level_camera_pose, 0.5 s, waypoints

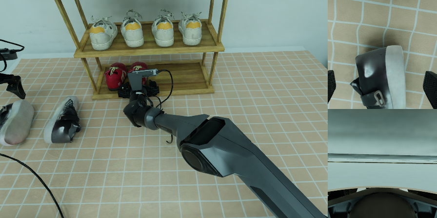R -106 470 570, -10 30 95, -99 2 -11, 77. L -509 396 433, -5 98 18, 99 2 15, 97. Camera 496, -2 73 68, 100 2 0
R473617393490530595401502489077 L373599358495598518599502515097

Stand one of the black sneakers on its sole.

R490608371487539591401501485078 L373599358495598518599502515098
